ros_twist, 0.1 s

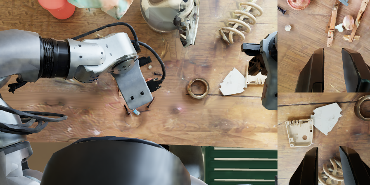R 216 -216 142, -19 1 -98, 4 100 0, 19. L 216 35 48, -6 -2 -100, -46 89 1, 17. Camera 141 -4 705, 4 1 -100, 5 -100 -1

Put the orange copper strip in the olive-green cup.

right_twist: {linear: {x: 0.000, y: 0.000, z: 0.000}, angular: {x: 0.00, y: 0.00, z: 0.00}}
right_gripper: {position: 0.018}
left_twist: {linear: {x: 0.003, y: -0.007, z: -0.029}, angular: {x: 0.03, y: -0.12, z: -0.29}}
left_gripper: {position: 0.018}
